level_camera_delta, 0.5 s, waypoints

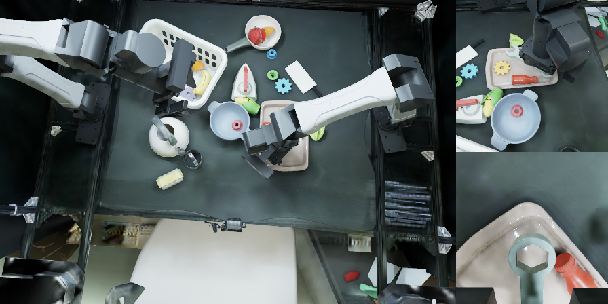R 164 890 227, 4 100 0, -73 3 68, 17. L -96 680 265, 73 67 -11, -14 -1 -99, 73. Camera 937, -1 98 20, 100 1 0

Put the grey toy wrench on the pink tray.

R504516498498500501483 L500500500
